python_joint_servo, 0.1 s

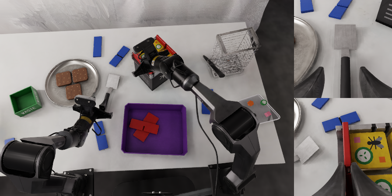R joints 35 113 -93 6 30 -6, 454 14 186, 56 41 -72, 59 -81 0, 8. L joints -6 94 -16 6 -42 -4, 328 215 84, 81 -22 -54, -26 -97 0, 44. Camera -2 0 906, 38 1 -93, -4 -100 -2
right.servo_j([0.607, 1.976, -1.619, 0.112, 0.532, -0.112])
right.gripper.move(0.008)
left.servo_j([-0.111, 1.638, -0.271, 0.098, -0.725, -0.062])
left.gripper.move(0.044)

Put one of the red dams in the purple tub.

right.servo_j([0.604, 1.957, -1.686, 0.102, 0.605, -0.108])
right.gripper.move(0.000)
